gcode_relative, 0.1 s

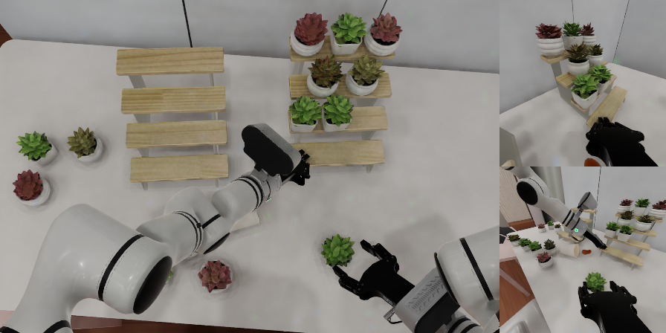R 246 -204 82, 59 49 -64, 64 -77 0, 63. L 453 -124 55, 55 -54 -64, -71 -71 -1, 6. Camera 150 -3 850, 34 -2 -94, -1 -100 2

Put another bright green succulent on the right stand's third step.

T1 G91 G1 X5.3 Y6.7 Z-6.5 A0.0 B0.0 C0.0 S63.7
T2 G91 G1 X0.0 Y0.0 Z0.0 A0.0 B0.0 C0.0 S6.9
